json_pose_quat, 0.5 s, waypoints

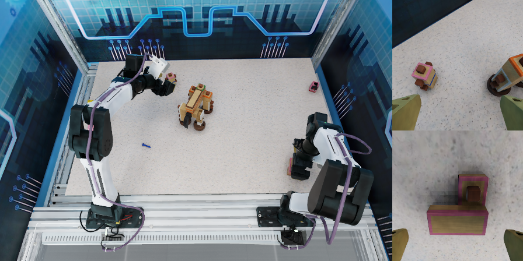R 186 -367 56, 0 0 -100, -96 27 0, 92. L 520 132 151, 57 -58 -58, -70 -71 1, 75. Camera -165 -2 933, 49 1 -87, -1 -100 -2
{"right": {"position": [0.186, -0.367, 0.056], "rotation": [0.001, -0.605, 0.796, 0.001], "gripper": 0.092}, "left": {"position": [0.520, 0.132, 0.151], "rotation": [0.178, 0.824, -0.336, 0.421], "gripper": 0.075}}

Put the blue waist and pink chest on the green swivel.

{"left": {"position": [0.581, 0.178, 0.055], "rotation": [0.254, 0.750, -0.435, 0.430], "gripper": 0.076}}
